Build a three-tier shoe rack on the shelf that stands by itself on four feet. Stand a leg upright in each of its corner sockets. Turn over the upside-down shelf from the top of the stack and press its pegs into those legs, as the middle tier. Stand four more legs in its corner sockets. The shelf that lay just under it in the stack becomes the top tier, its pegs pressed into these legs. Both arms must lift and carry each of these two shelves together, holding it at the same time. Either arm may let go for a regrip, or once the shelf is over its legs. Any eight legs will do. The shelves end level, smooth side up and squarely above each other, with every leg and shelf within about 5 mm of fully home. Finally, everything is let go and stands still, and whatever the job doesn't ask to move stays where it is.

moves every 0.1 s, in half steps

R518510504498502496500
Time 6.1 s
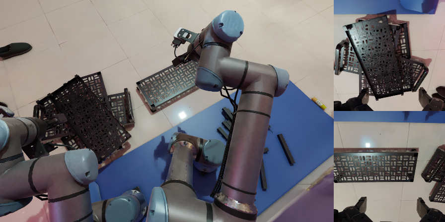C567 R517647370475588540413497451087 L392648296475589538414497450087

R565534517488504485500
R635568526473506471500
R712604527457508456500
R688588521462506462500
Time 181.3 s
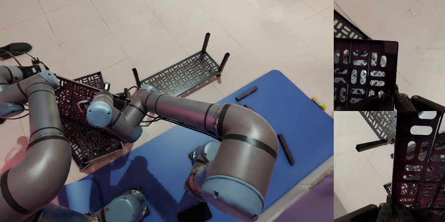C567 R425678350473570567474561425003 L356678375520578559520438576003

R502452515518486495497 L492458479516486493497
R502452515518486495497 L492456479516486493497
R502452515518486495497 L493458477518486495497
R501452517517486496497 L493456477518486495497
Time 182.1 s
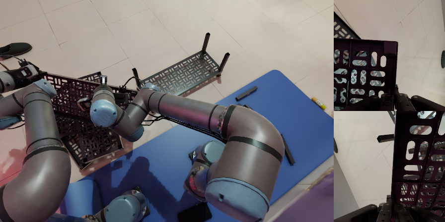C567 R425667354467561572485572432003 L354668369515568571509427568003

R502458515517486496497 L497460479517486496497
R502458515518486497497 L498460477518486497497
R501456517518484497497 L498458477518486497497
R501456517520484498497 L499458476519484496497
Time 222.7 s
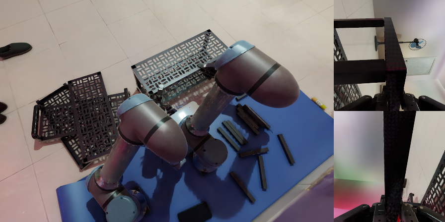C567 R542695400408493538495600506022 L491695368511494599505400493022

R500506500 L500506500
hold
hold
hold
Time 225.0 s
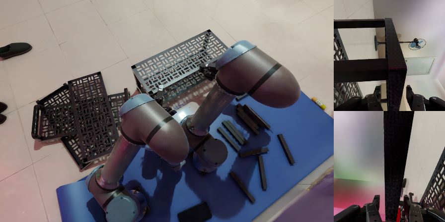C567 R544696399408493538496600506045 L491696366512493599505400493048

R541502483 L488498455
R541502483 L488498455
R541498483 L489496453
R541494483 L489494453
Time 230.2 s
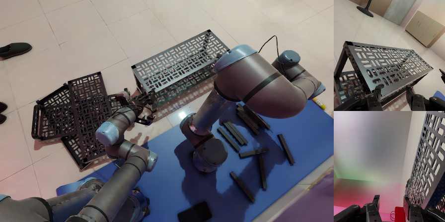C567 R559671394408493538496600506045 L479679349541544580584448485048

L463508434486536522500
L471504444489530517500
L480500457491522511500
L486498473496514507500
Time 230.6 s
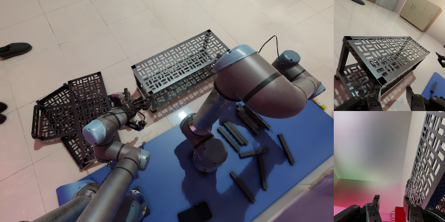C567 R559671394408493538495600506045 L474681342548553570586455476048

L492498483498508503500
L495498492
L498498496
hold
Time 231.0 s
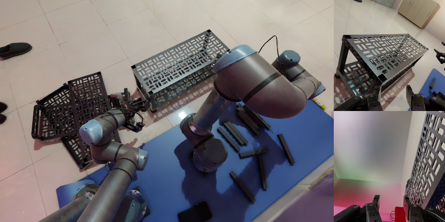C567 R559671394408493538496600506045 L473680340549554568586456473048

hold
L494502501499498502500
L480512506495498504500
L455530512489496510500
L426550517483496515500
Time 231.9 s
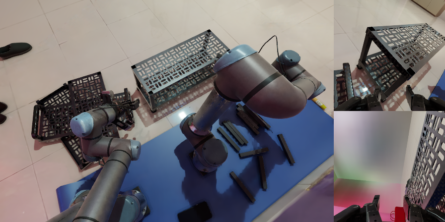C567 R559671394408493538496600506045 L456691343541568561591462482048

L283624470449492513500
L268624444447492505500
L320596449460494501500
L318590429458494492500
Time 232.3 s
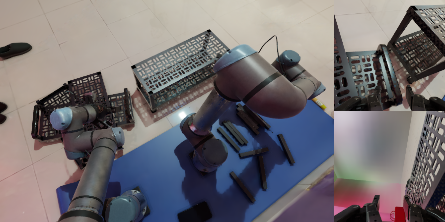C567 R559671394408493538496600506045 L433704339536580549593464491048

L315586408457492485500
L303586381458490476500
L300582356460488466500
L348560381471490470500
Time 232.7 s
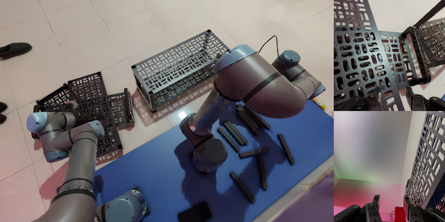C567 R559671394408493538496600506045 L407716326541585534590456502048

L357550370477488465500
L367540362482484461500
L368534349486480454500
L372526339491476450500
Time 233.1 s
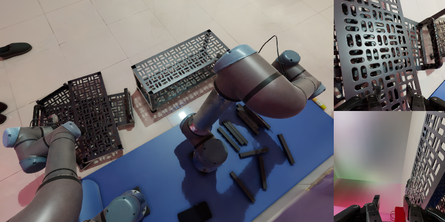C567 R559671394408493538496600506045 L392720312550581530583445511048

L383516340499474450500
L399508349504472453500
L413502363508474458500
L429498383509476463500
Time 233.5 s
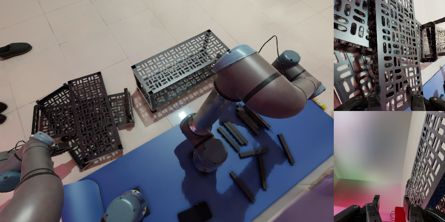C567 R559671394408493538496600506045 L378722293563570535568429519048

L446498405509478470500
L461498431507484478500
L475500456504490486500
L487500475503494492500
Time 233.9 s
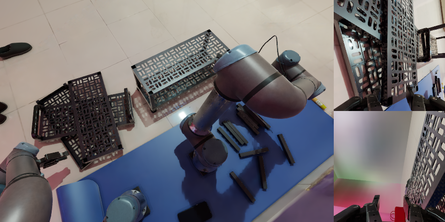C567 R559671394408493538496600506045 L372721282567560543557421522048

L493502489
L497502493
hold
hold
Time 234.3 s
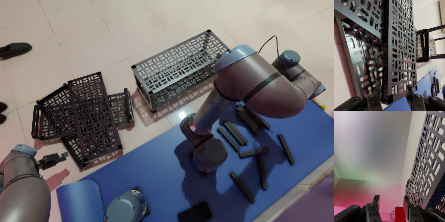C567 R559671394408493538496600506045 L371721281567559544556420522048

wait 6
R502500497
R505504492495498497500
R511508483490494494500
R517514473482490491500
R525520464474488486500
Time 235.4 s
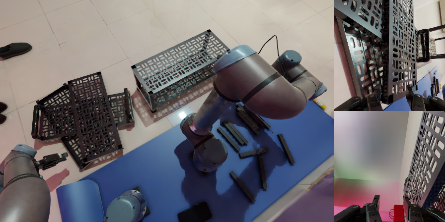C567 R560672392407497536497600503045 L371722280567559544556420522048

R534528457466486483500
R544534452458488476500
R553540449451490472500
R562544447446494469500
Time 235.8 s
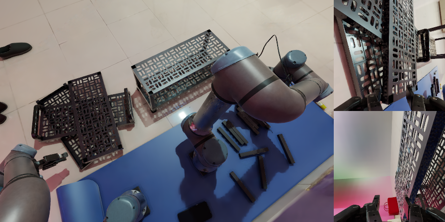C567 R564676386405510531506599487045 L371722280567559544556420522048

R569546446444498465500
R574546450444502465500
R576544453447506464500
R573538459452508468500
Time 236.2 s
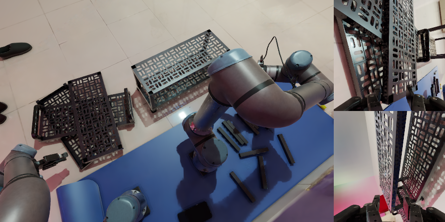C567 R572681381408528526518593467045 L371722280567559544556420522048

R563532467459510472500
R549522474469508478500
R534514483481506486500
R520508491488504493500
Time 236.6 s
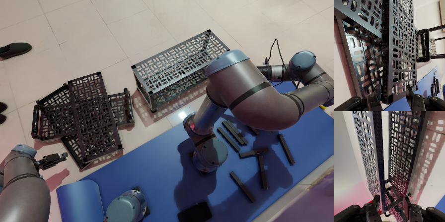C567 R579684377412542524527584452045 L371722280567559544556420522048

R512504496495502497500
R506502499
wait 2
R503502499498500499500
R505506496494502499500
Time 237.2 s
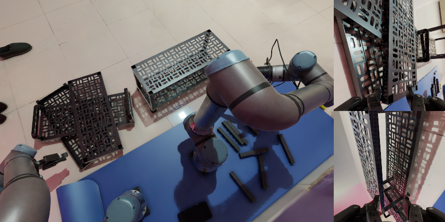C567 R580685377413544523528582450045 L371722281567559544556420522048

R508514491490502496500
R514524485483504497500
R521534478475504494500
R527544472469506493500
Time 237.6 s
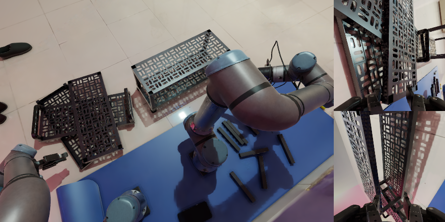C567 R582687375414547522529578444045 L371722281567559544556420522048

R536556466461508490500
R543564458454510487500
R550572454448514484500
R559580447443518481500
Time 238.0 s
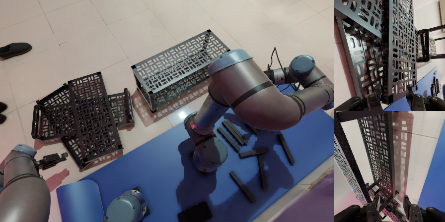C567 R586693371417553517530567432045 L371722280567559544556420522048

R568586444438522478500
R576590439433526475500
R584594434429530470500
R593594431427534466500
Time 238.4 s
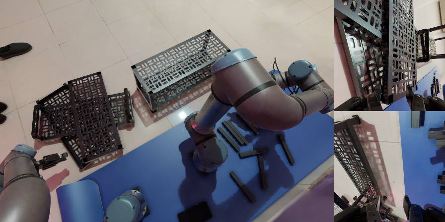C567 R596705363425566507527540413045 L371722280567559544556420522048

R601596426425540462500
R607594423424546459500
R614592420424550455500
R620588417426556452500
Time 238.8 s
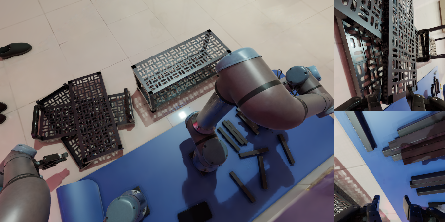C567 R609717354438578496514507401045 L371722280567559544556420522048

R624582415427560447500
R627574414429564444500
R630568414433568441500
R630560414437570439500
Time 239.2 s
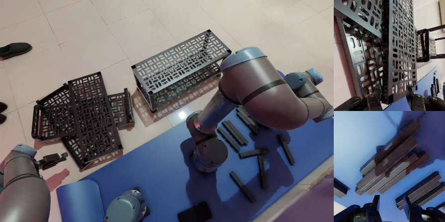C567 R624726344455588485486477404045 L371722280567559544556420522048

R628552413440572437500
R626542411443574436500
R622534414449574435500
R617526415453574433500
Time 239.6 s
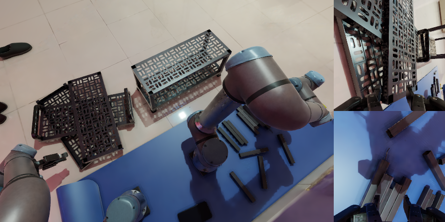C567 R640731334473593474451464421045 L371722280567559544556420522048

R611518416457572433500
R605510419463570434500
R595504423467568437500
R588500428472564440500
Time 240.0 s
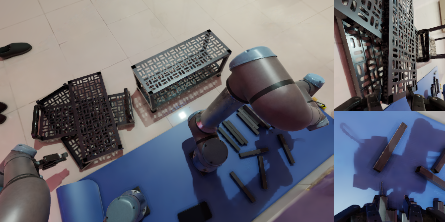C567 R653733324490593464421470446045 L371722280567559544556420522048

R577496433475560442500
R569492439479554447500
R560490446481548451500
R551490452484542457500
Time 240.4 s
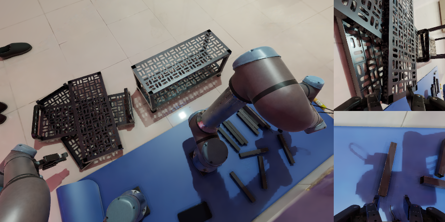C567 R662732317502590456406486468045 L371722280567559544556420522048

R540492459487534464500
R530492467491526473500
R519496477494518480500
R511498486496512488500
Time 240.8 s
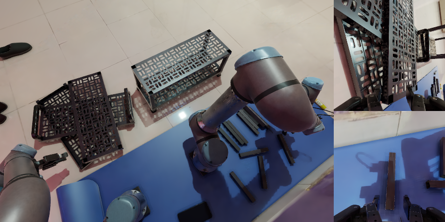C567 R667731312508587452402498481045 L371722280567559544556420522048

R505500492497506493500
R502500497
hold
hold
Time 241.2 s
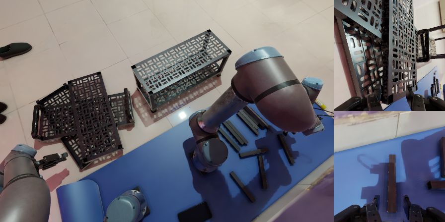C567 R667731312509586451402500483045 L371722280567559544556420522048

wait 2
R502524489
R506572464
R509616437
R505626428
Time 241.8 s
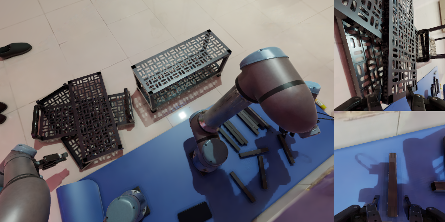C567 R668736310509586450402500483045 L371722280567559544556420522048

R504600441
R499566460
R500536477
R500516488
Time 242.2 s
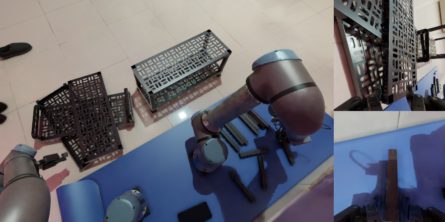C567 R668747303509586450402500482045 L371722280567559544556420522048

R500506493
R499502497
hold
hold
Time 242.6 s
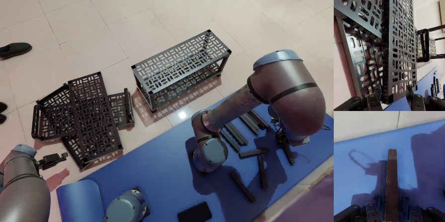C567 R668748302509586450402500482045 L371722280567559544556420522048

hold
R500500500502500501460
R500500500502500501460
R500500500502500501460
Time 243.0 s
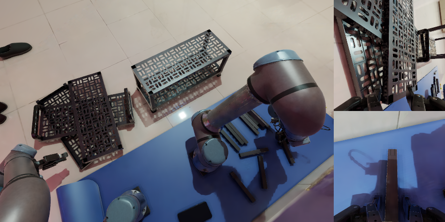C567 R668748302508587451402500482045 L371722280567559544556420522048

hold
R502498501500500500463
R502498501501500498478
R502498501501500498478
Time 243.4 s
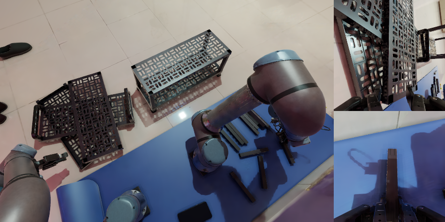C567 R668748302508587451402499482022 L371722280567559544556420522048

R502498501501500498478
hold
hold
hold
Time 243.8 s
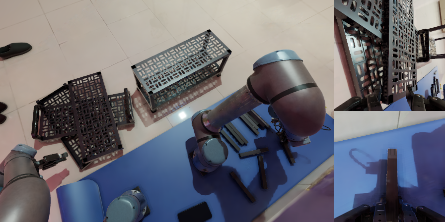C567 R668748302509587451402500482022 L371722280567559544556420522048

hold
R498488499
R500476500
R500466500
R500458500
R502452501
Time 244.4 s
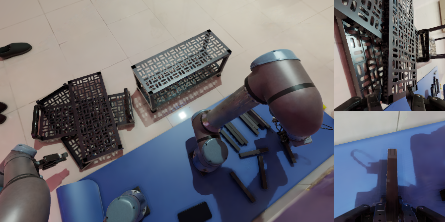C567 R668745302509587451402500482022 L371722280567559544556420522048

R500450500
R500450500
R500456500
R502456501
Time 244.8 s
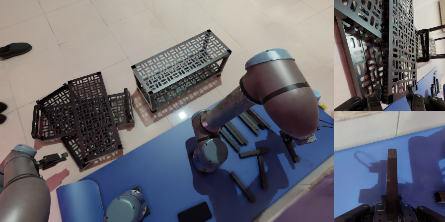C567 R668739302509587451402500482022 L371722280567559544556420522048

R502454501
R502452501
R502450501
R500450500
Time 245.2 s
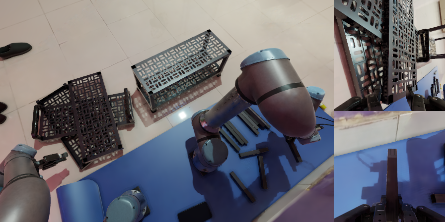C567 R668733302509587451402500482022 L371722280567559544556420522048

R500450500
R500450500
R502456501
R502466501
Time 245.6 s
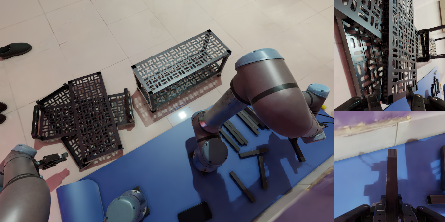C567 R668728302509587451402500482022 L371722280567559544556420522048

R502478501
R502488501
R500494500
hold
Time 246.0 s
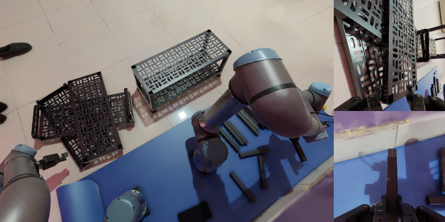C567 R668726302509587451402500482022 L371722280567559544556420522048

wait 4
R500496507
R495486530500498493490
R485472566502496485490
R472452610507492474490
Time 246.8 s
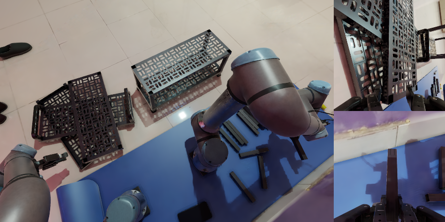C567 R668724306511587452402502482022 L371722280567559544556420522048

R452434652512488462490
R426416690520484453490
R398400719527480446490
R411418676524482458490
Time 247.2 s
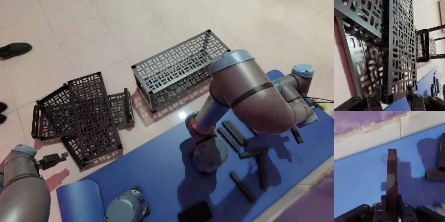C567 R660714326529586459405521477022 L371722280567559544556420522048

R383410686530480455490
R353400693540478454490
R376420653534482465490
R342408665543480461490
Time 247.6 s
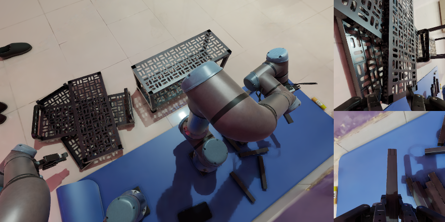C567 R646703348548584474413541473022 L371722280567559544556420522048

R310398664554476463490
R341418629544480471490
R308408630555478473490
R282402618563474475490
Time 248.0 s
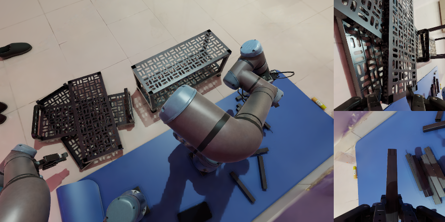C567 R625692366561579495422558476022 L371722280567559544556420522048

R322422589551480482490
R296416580559476485490
R283414564562474492490
R265410551569472496490
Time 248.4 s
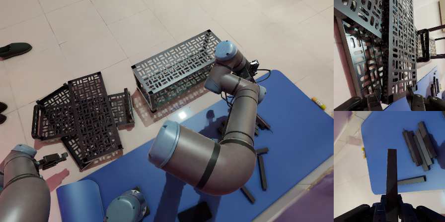C567 R601681377565573520429568485022 L371722280567559544556420522048

R313430534555476499490
R317434517554476503490
R330440504550478507490
R340444496546478510490
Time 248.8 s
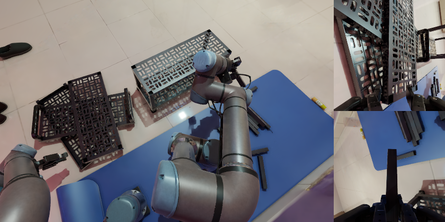C567 R578673380562565543429571494022 L371722280567559544556420522048

R360450490540480511490
R393464490531484510490
R430476491520490506490
R459488493511494505490
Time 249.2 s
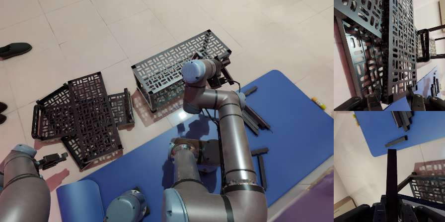C567 R564667379556561556427568499022 L371722280567559544556420522048

R479496496506496501490
R489500498
R496500500
hold
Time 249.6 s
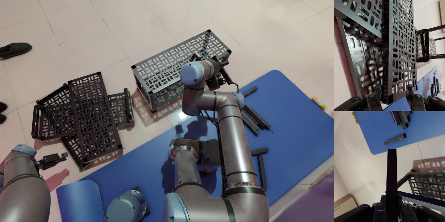C567 R562667379555560558427568499022 L371722280567559544556420522048

hold
R479498515504496505490
R420490552513484517490
R327480599525468535490
